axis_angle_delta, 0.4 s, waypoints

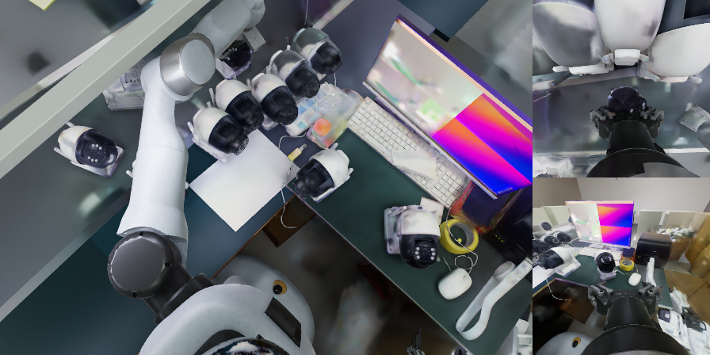R 302 -337 224, 80 21 -57, 26 -97 0, 102. L 572 638 112, 4 25 -97, -99 17 0, 101. Camera 117 67 1182, 19 18 -96, 68 -73 0

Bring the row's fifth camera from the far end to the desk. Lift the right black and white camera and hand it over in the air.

right position: 0.3 0.1 -0.6; rotation: 0.97 0.21 -0.09 4.7
left position: -0.1 -0.3 1.6; rotation: -0.02 0.97 -0.25 0.3; gripper: 10.2
